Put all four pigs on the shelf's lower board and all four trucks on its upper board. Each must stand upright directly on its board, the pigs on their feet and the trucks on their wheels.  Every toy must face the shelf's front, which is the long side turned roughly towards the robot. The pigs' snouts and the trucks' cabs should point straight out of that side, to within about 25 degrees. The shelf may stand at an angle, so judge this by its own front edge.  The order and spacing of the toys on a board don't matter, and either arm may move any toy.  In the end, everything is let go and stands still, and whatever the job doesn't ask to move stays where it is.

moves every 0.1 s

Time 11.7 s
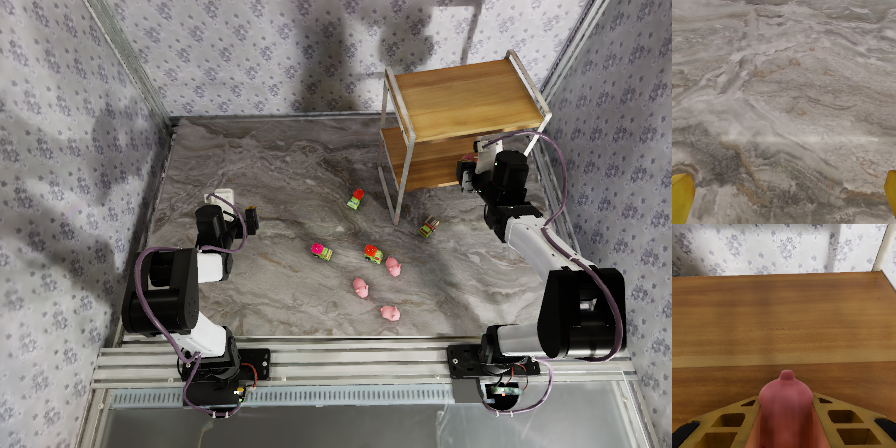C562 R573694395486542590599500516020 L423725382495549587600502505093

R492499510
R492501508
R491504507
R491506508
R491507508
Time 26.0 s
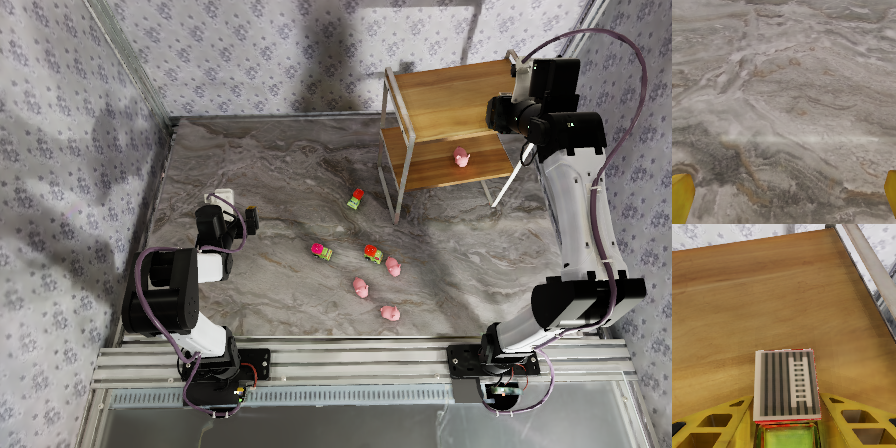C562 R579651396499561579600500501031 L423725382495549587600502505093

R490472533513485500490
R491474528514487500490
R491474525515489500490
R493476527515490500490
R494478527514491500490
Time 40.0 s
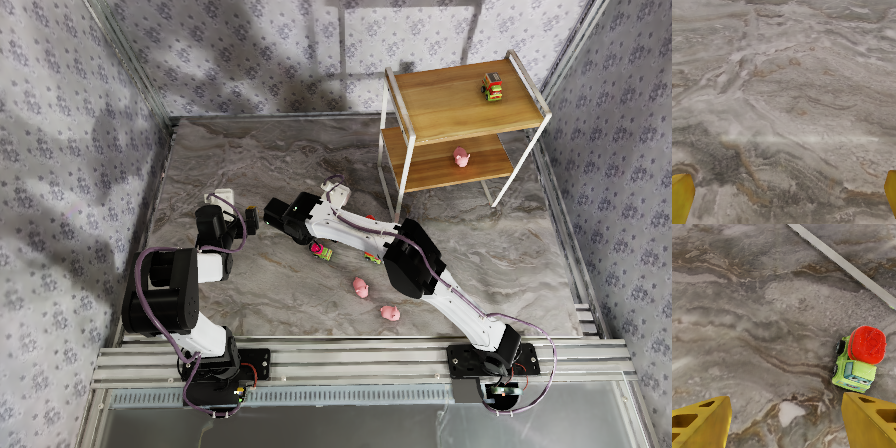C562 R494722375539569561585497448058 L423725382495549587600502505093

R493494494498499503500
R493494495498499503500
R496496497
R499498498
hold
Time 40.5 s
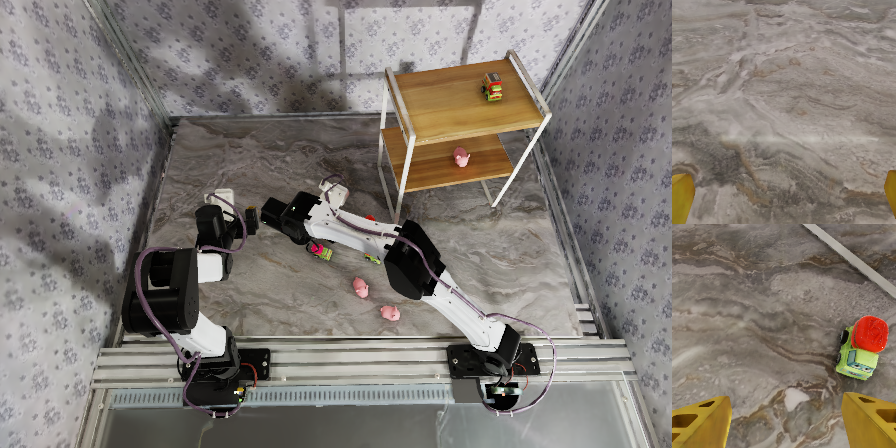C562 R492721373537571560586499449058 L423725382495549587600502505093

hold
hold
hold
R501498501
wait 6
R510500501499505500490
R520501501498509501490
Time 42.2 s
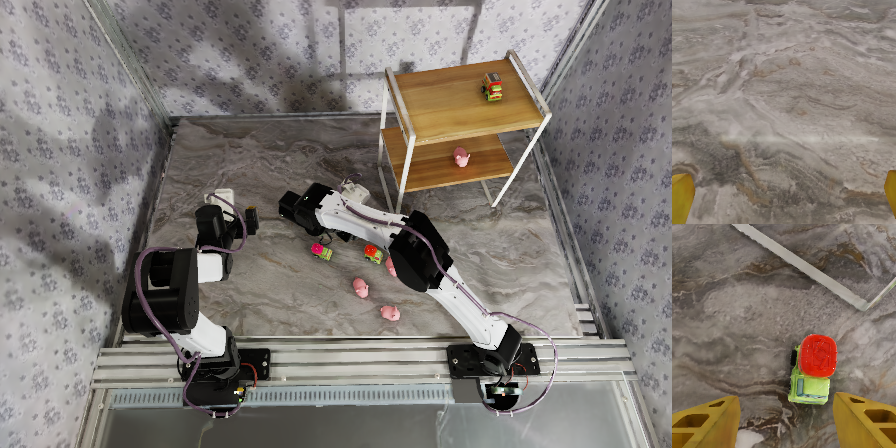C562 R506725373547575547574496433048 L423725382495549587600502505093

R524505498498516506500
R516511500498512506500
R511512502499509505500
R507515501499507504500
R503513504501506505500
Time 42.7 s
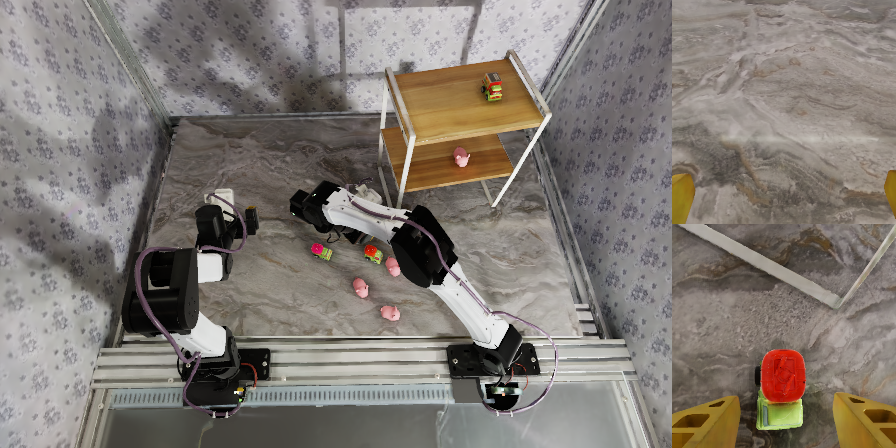C562 R511730373550577539565495424048 L423725382495549587600502505093

R501512505501505505500
R502513505501504504500
R502514505501504503500
R502515505501503503500
R502516505501503503500
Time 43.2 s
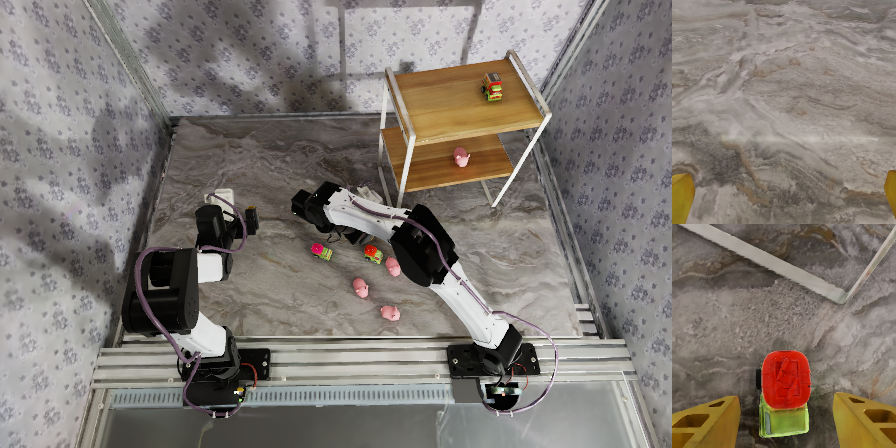C562 R512732373549578538564497423048 L423725382495549587600502505093

R503517505500503502500
R503514505500503502500
R502512505500503502500
R502512504
R502512503
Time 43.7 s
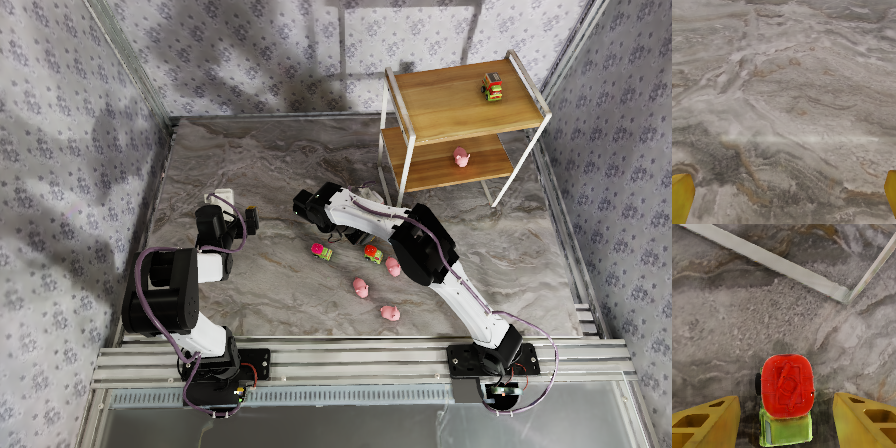C562 R512733374549578538563498422048 L423725382495549587600502505093

R502512503
R502512503
R502511502
R502510500
R501508499
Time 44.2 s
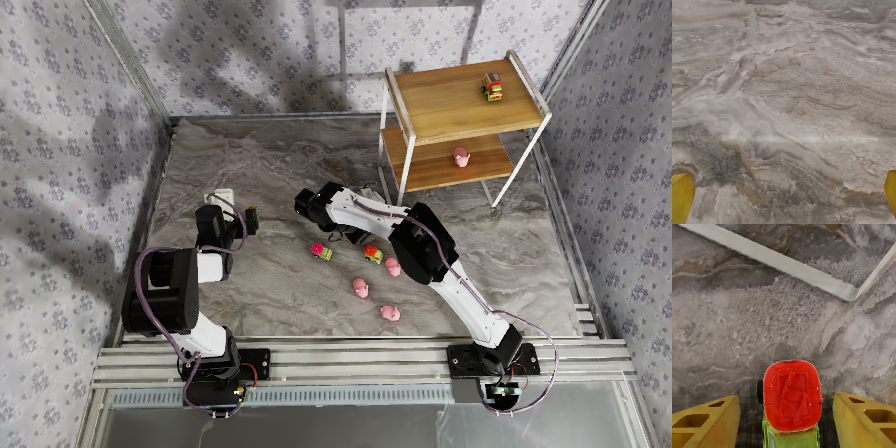C562 R513736375549579537561499421048 L423725382495549587600502505093

R500504499
hold
hold
hold
R500499500500499500460
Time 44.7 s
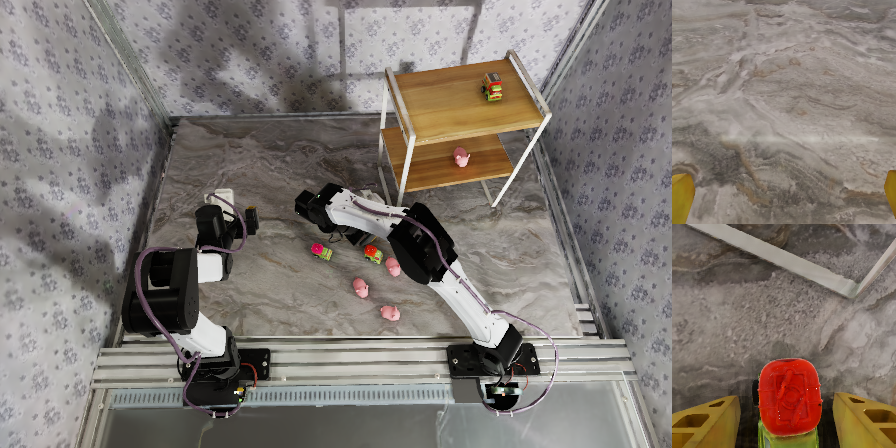C562 R513737375549579536561498421039 L423725382495549587600502505093

R500499500500499500460
R500499500500499500471
R500498500500499500471
R500498500500499500471
R500488499
R500477498
R500460494501497498490
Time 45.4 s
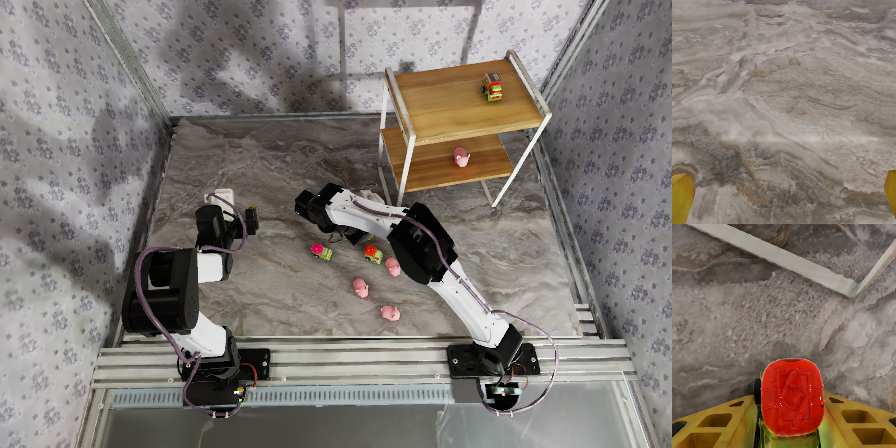C562 R513737375549579536561499421030 L423725382495549587600502505093

R500443489502494497490
R503423484504490497490
R502427487505491499490
R505418483507488498490
R515419480506486494490
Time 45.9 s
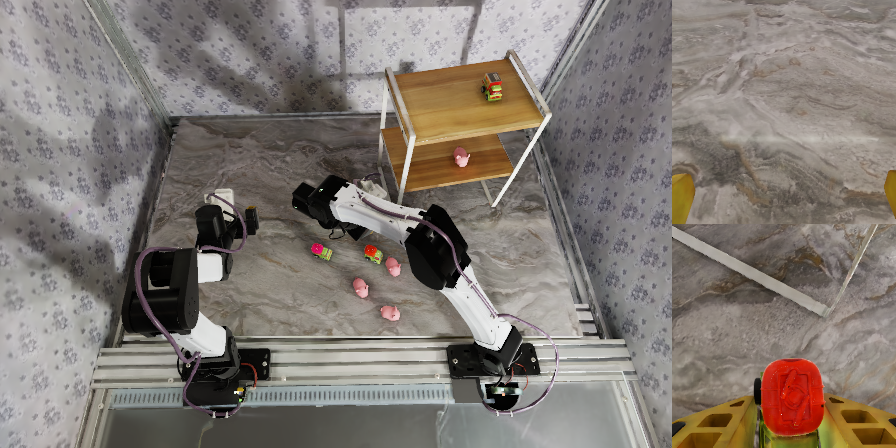C562 R513719371545579542567501426030 L423725382495549587600502505093

R524419476505483491490
R521435482504487493490
R524431485505486494490
R528429487506484493490
R534423486506481492490
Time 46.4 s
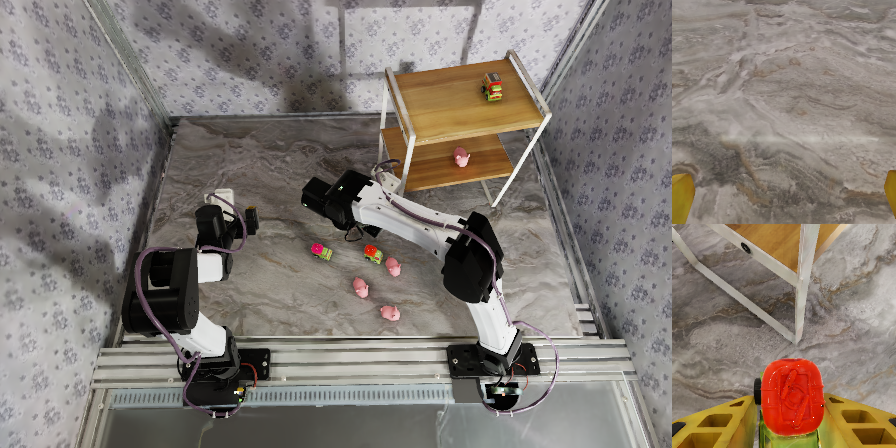C562 R520699365541576551578500437030 L423725382495549587600502505093

R527435489506485494490
R528432491507484494490
R532434493506483493490
R537428495506480492490
R540422498507480493490
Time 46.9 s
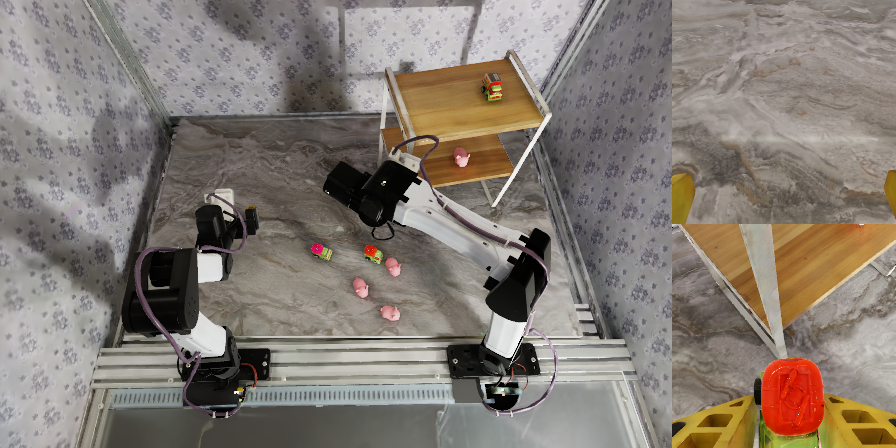C562 R528678362530573561589501455030 L423725382495549587600502505093

R543422503508480494490
R539429509508481495490
R533432513509481496490
R526436517509481499490
R521438521509480502490
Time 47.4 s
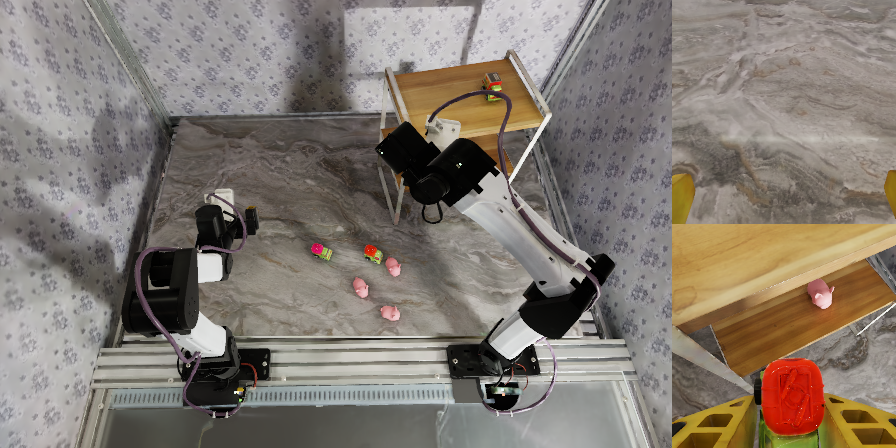C562 R544659366524569568596493473030 L423725382495549587600502505093

R517443527509479504490
R514447531510478505490
R506454524511481505490
R501458527512481506490
R499460533513481507490
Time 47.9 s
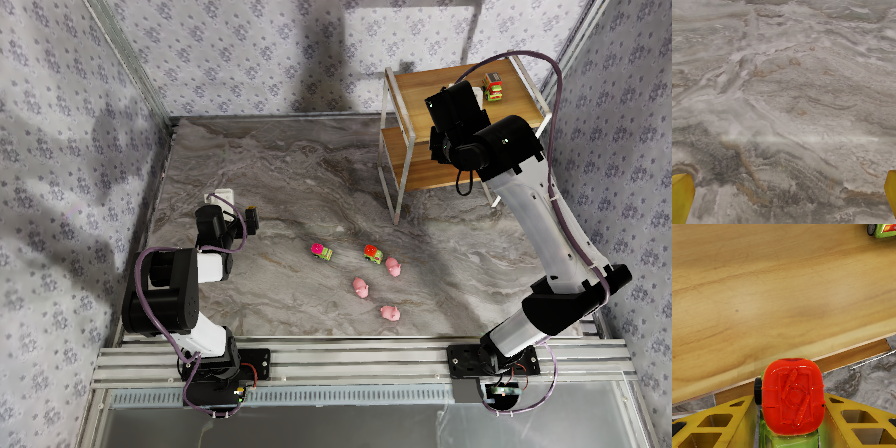C562 R552652377513570570599492489030 L423725382495549587600502505093

R501461540513481507490
R502465547513482507490
R496472551512481506490
R493477551512481505490
R490475539512484505490
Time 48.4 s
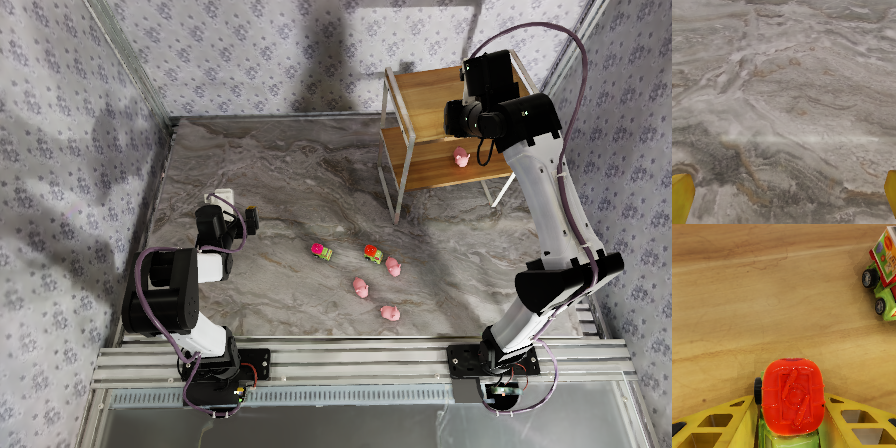C562 R558652391502570571600495502030 L423725382495549587600502505093

R489474534513486505490
R489473530514487505490
R492475530513489505490
R494477529512491505490
R493478524511493504490
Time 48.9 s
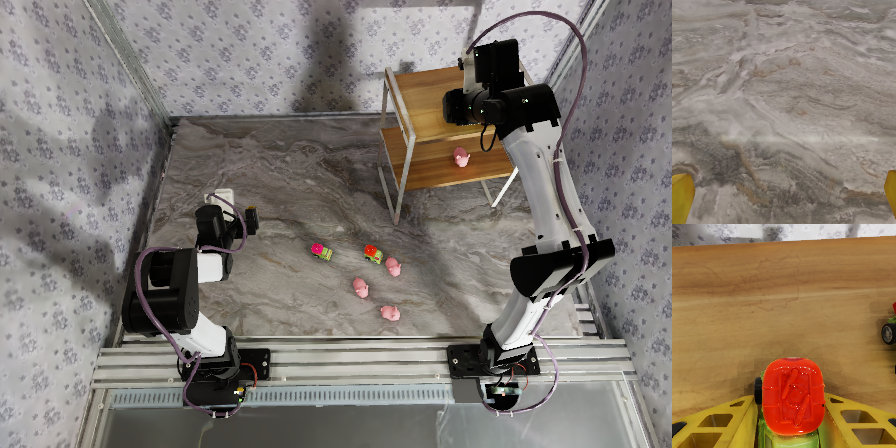C562 R558653401493568573599498512030 L423725382495549587600502505093

R493482519510494504490
R493484515509495503490
R493487514509495503490
R493489515509496503490
R494492516508496503490
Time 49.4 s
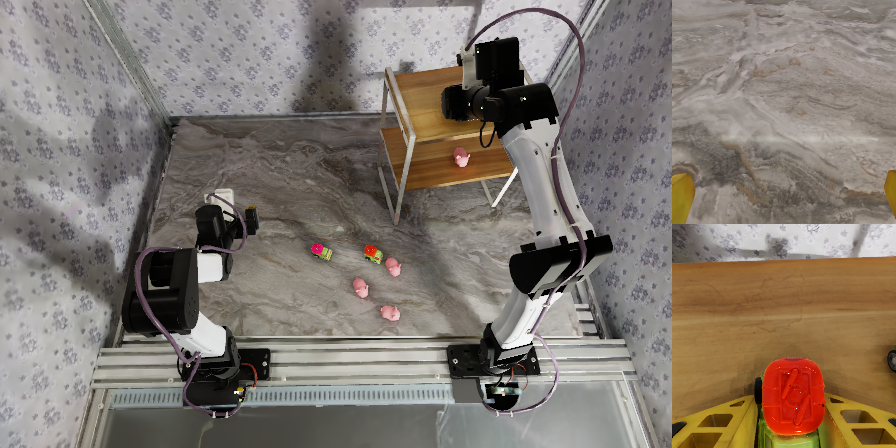C562 R557653404490566575599498515030 L423725382495549587600502505093

R494494513506496503490
R495494510505497503490
R495494508505497503490
R495494508504497502490
R495494506504497502490
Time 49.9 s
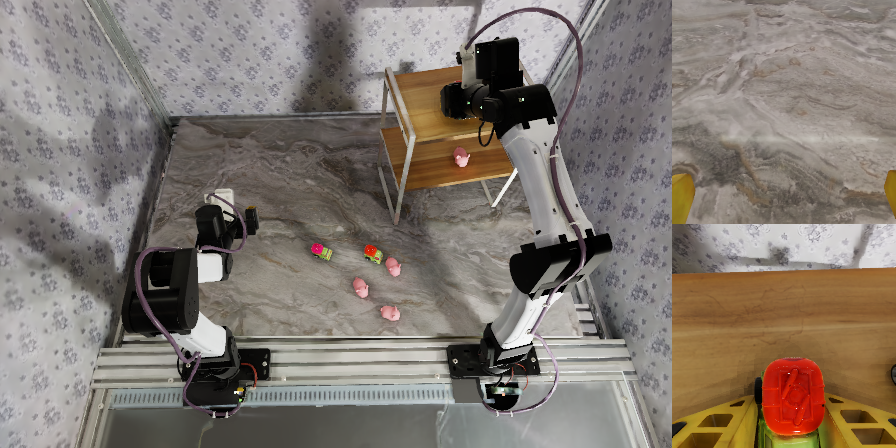C562 R557653406489564576599498515030 L423725382495549587600502505093

R495494505503497502490
R495494505503497502490
R496494505503498502490
R496494505503498502490
R496495504503499502490
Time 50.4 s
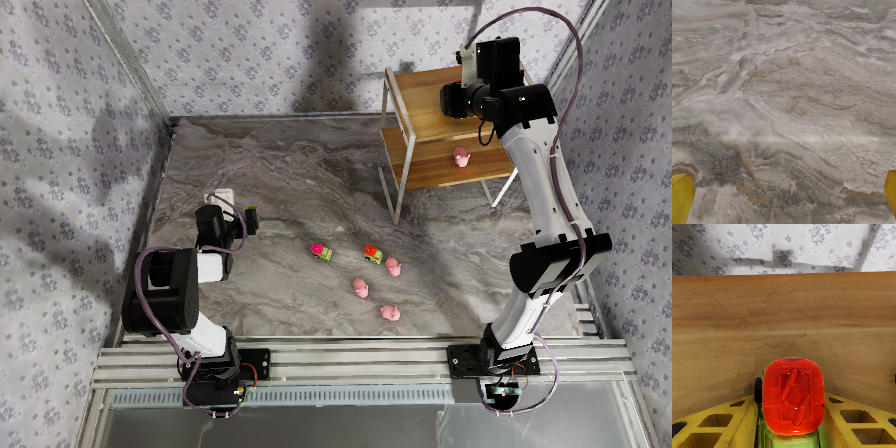C562 R557652406487563576599499517030 L423725382495549587600502505093

R497495503
R499495502
R500496501
R500495501
R500496501
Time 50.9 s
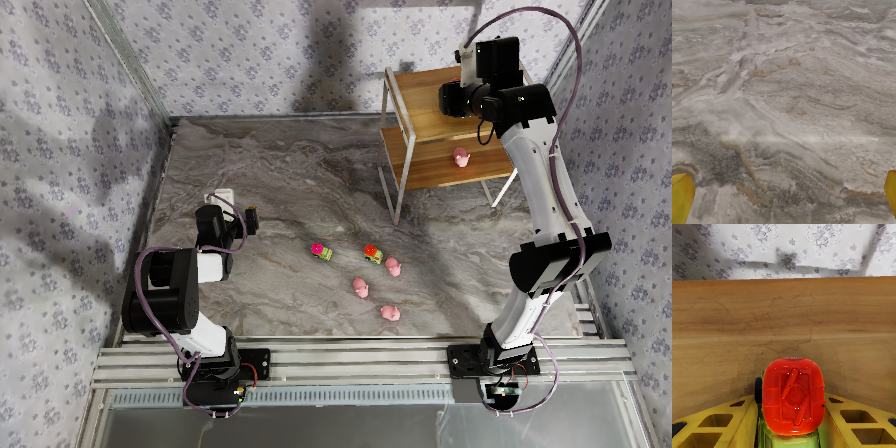C562 R556652407486562577598500518030 L423725382495549587600502505093

R501496500
R501497500
R501497499
R501498499
R501498499
R501498499
R500498499
R500498499
R500498499
R500499499
R500498499
R501499499500500500521
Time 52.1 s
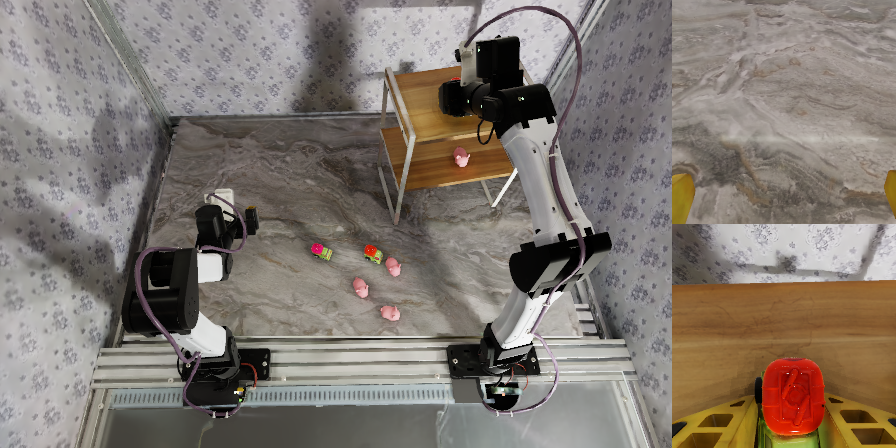C562 R556652407486562577598500518030 L423725382495549587600502505093

R501498499500500500521
R500498499500500500519
hold
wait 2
R501492493
R502486487
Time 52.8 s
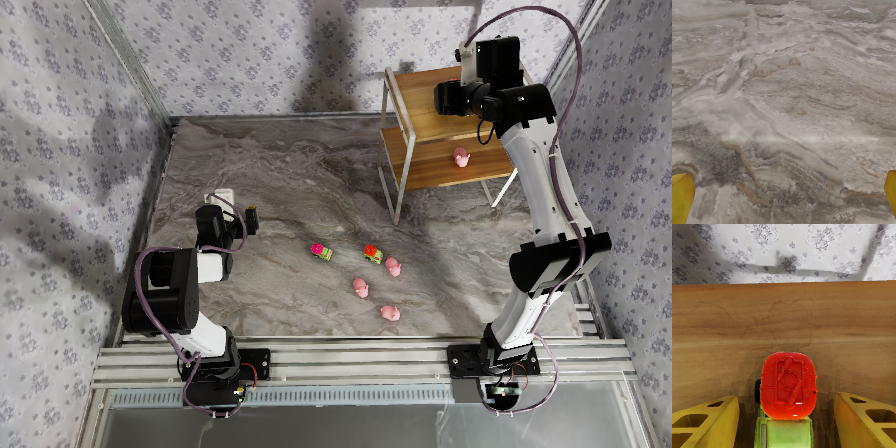C562 R556651407486562577598500518050 L423725382495549587600502505093

R503477475500499500500
R504471463500498500500
R502473452500495500500
R499475443500493500500
R497480440500491499500
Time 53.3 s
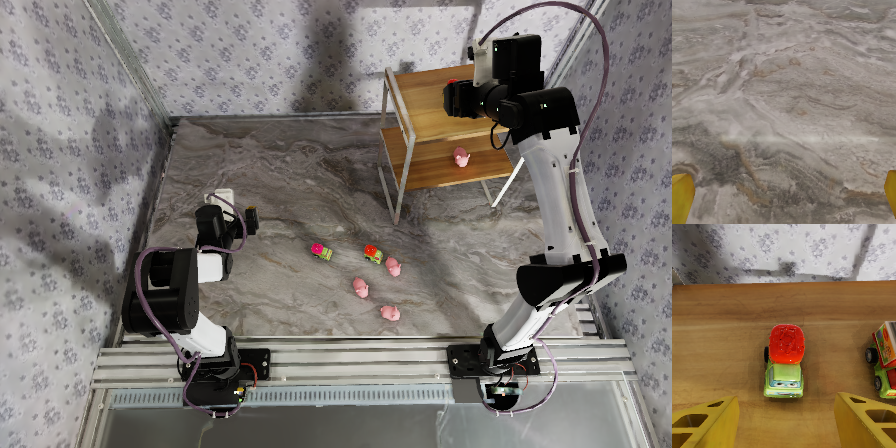C562 R558641396485559579598500519050 L423725382495549587600502505093

R495495455497492499500
R485511461495489498500
R478523463494487498500
R474527457493486498500
R479513465498488499500
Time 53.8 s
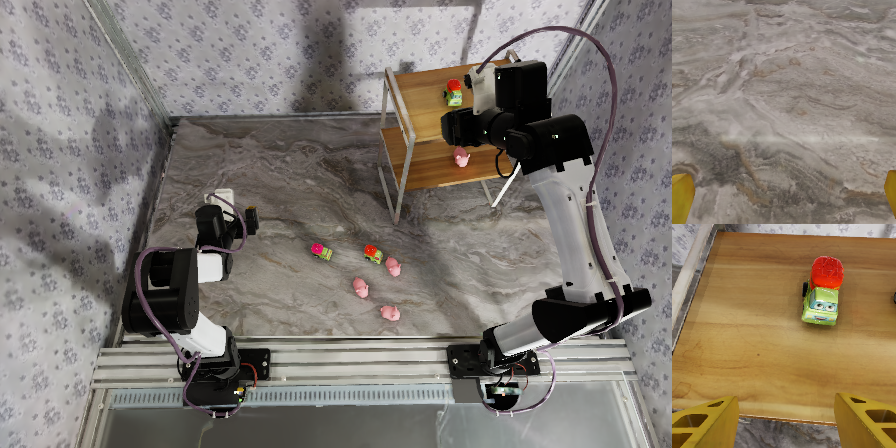C562 R553645381478563574596500529050 L423725382495549587600502505093

R479508468501488500500
R476514470501487500500
R470522469500486500500
R475515478501488500500
R475515482503488501500
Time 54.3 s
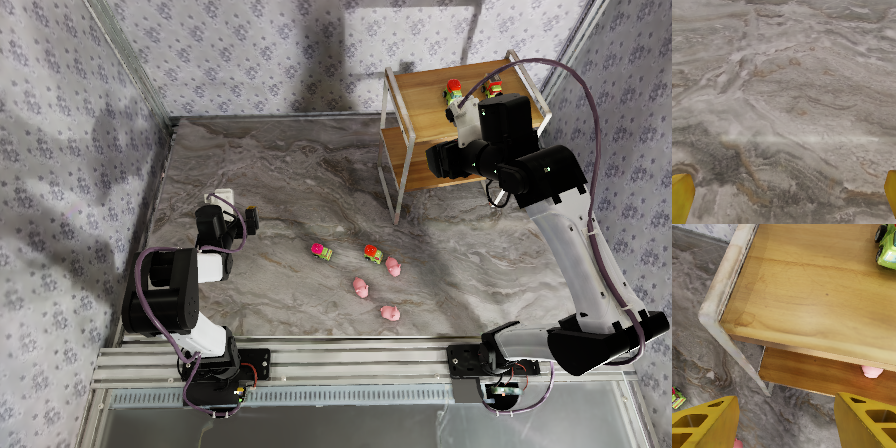C562 R546652370470565570592500540050 L423725382495549587600502505093

R474518485504488501500
R469526481503486501500
R474517486503488501500
R474516490504488502500
R473518492504487502500
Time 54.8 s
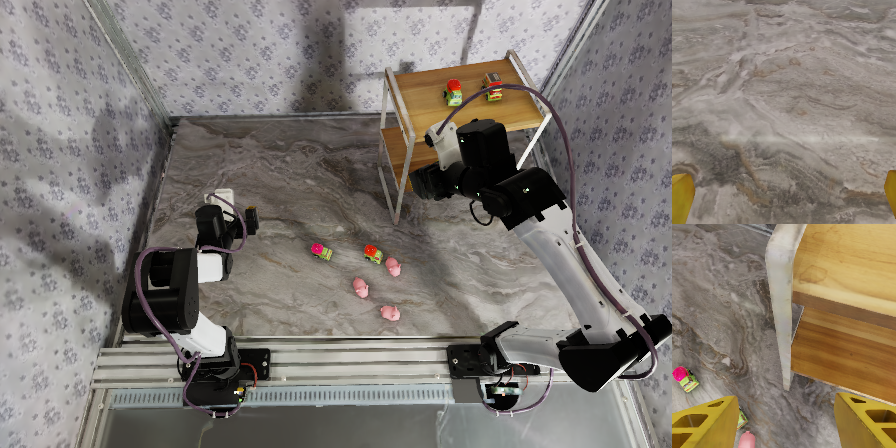C562 R538663365462566565586500551050 L423725382495549587600502505093

R468527488503485502500
R474519490503487502500
R473519492504488502500
R472518493505487502500
R467526491504485502500
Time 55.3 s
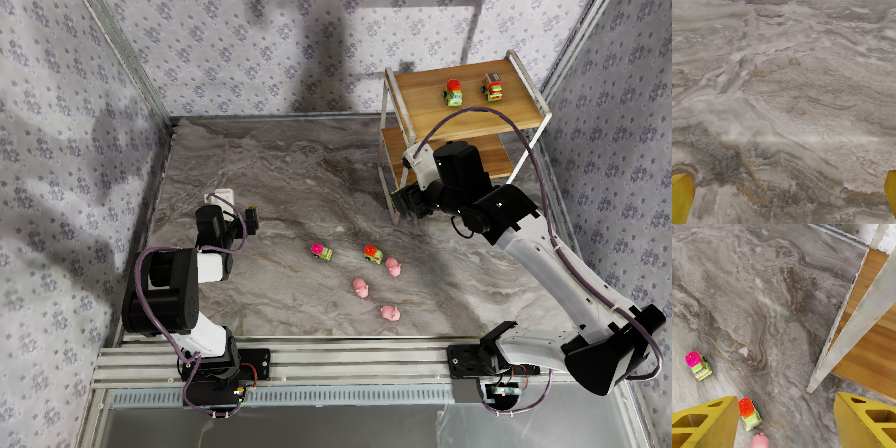C562 R529675362454566559579500561050 L423725382495549587600502505093

R473520492503488502500
R473520493503488502500
R470523494503487502500
R466533493502485501500
R472530494501487501500
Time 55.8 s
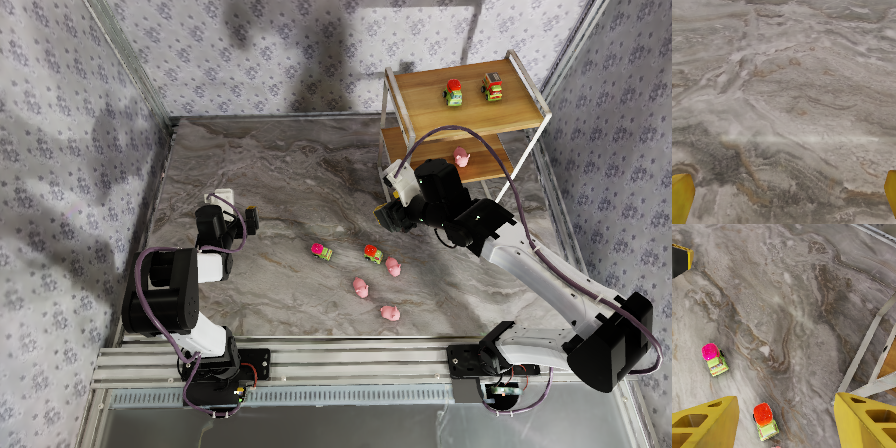C562 R520684359447565554571500570050 L423725382495549587600502505093

R472531494501487501500
R470531494501487501500
R465536492501485501500
R471531493500487501500
R472531492501487501500
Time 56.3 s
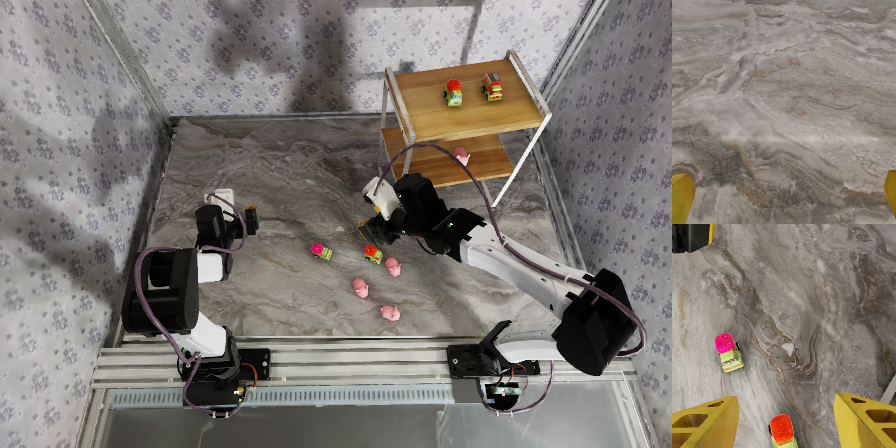C562 R511696358441566547563500578050 L423725382495549587600502505093

R470529492502486502500
R466536490501484501500
R473532490500487500500
R473532490501487501500
R473530490501487501500
